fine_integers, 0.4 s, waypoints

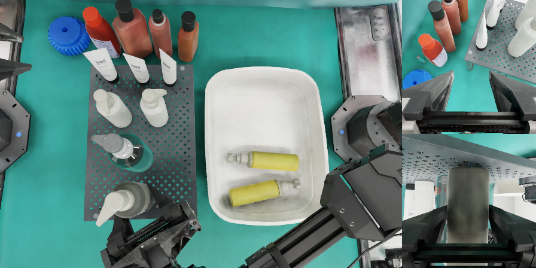R -151 79 195, 74 42 -53, -51 86 -2, 51. L 80 261 278, 26 -68 -68, -93 -36 0, 46. Camera -127 -8 691, 18 -5 -98, 0 -100 5
-15086,7879,19518,-5761,20589,2928,5145,8025,26072,27789,20835,-14290,9067,4628

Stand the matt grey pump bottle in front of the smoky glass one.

-15142,7855,20204,-5759,20622,3037,1056,8047,26081,27811,20830,-14299,9080,4652
